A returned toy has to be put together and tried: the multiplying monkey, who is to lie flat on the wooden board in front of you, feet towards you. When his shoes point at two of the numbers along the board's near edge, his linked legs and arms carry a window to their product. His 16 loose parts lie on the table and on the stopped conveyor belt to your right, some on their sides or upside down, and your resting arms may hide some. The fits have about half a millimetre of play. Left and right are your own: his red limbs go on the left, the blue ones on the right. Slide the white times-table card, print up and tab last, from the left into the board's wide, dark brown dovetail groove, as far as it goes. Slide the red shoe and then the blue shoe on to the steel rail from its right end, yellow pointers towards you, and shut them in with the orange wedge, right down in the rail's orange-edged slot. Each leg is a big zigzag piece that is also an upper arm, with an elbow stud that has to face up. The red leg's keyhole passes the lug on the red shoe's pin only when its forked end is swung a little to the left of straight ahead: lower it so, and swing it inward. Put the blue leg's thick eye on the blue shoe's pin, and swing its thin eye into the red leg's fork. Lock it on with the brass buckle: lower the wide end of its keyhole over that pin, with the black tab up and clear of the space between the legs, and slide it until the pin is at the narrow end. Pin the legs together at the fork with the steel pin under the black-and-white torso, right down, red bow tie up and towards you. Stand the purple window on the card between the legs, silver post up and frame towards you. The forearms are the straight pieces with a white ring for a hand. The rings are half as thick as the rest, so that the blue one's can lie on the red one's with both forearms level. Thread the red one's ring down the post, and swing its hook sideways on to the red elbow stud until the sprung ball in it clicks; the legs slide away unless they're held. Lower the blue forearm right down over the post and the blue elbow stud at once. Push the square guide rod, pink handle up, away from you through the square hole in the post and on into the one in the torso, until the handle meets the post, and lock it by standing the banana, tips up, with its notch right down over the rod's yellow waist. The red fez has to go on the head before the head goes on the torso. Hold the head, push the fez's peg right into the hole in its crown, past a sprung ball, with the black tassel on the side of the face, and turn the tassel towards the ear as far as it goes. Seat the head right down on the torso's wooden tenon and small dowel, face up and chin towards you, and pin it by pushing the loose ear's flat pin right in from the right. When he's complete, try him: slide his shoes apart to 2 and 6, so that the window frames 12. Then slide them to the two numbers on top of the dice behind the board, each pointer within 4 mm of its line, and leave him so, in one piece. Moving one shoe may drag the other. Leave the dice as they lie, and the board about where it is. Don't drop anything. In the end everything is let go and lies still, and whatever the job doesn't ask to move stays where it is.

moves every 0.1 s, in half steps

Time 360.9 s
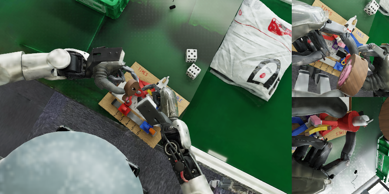C574 R496742319418539542536479591020e544731221 L486727320557521421435453440051e381705320

L505506496
hold
hold
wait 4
R498498501498500501490
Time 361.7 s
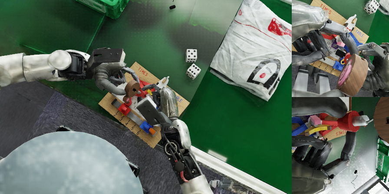C574 R496742319418539542537479591020e544731221 L486728320558521421435453440051e382706320

R496496500496500502490
R493494499495500503490
R491494500
R493498499
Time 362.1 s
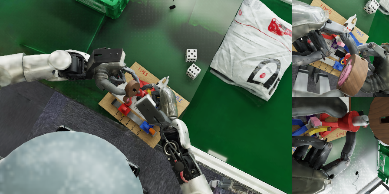C574 R496741319418540541537482591020e544731221 L486728320558521421435453440051e382706320

R496500500
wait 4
R497498499
R496496497
R496494497
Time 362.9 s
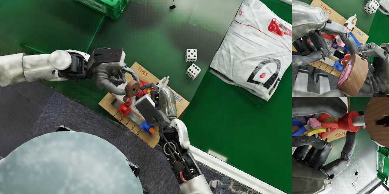C574 R495740319418539541537482591020e544731221 L486728320558521421435453440051e382706320

R497496499
R497498499
R497496499
R497496499
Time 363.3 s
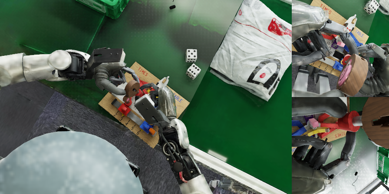C574 R495739319418539541537482591020e544731221 L486728320558521421435453440051e382706320

R497494499
R497496499
R497496499
R497496499
R497496499
R497496499
R497496499
R497496499
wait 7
R500504500
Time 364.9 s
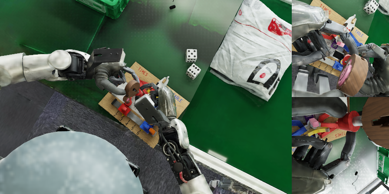C574 R495739319418539541537482591020e544731221 L486727320557521421434454440051e382706320

R502508499
R502506499
R500506500
R501506502
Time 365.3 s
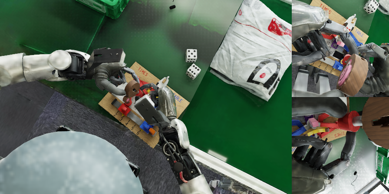C574 R494739318418539541537481591020e544731221 L486727320557521421435453440051e382706320

R501506502
R502504499
R502504499
R502504499
